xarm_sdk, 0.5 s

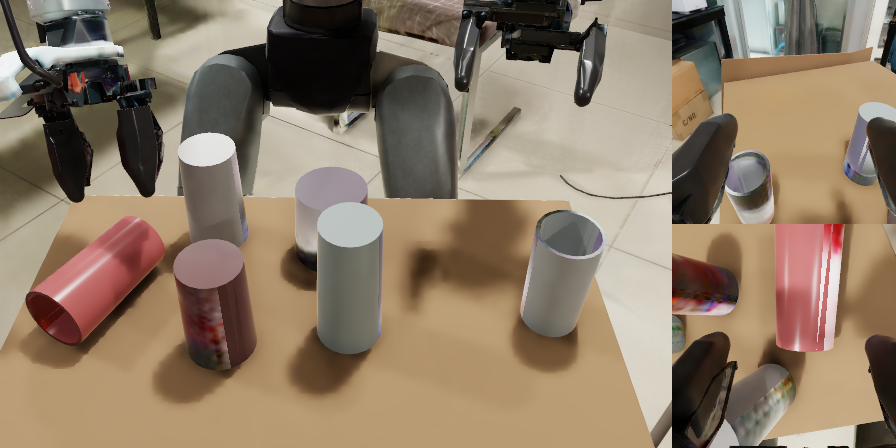R 322 -211 9, 49 9 -87, -48 -81 -35, 75. L 356 112 112, 93 -34 -14, -35 -93 -5, 75. Camera 806 -57 374, -75 5 -66, 8 100 -1
right.set_servo_cartesian([322.3, -210.6, 8.6, -158.0, -20.4, -38.6])
right.set_gripper_position(850)
left.set_servo_cartesian([356.1, 111.9, 111.9, -161.5, -81.4, -38.9])
left.set_gripper_position(850)

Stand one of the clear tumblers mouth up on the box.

right.set_servo_cartesian([335.0, -208.4, -25.4, -158.9, -20.4, -38.0])
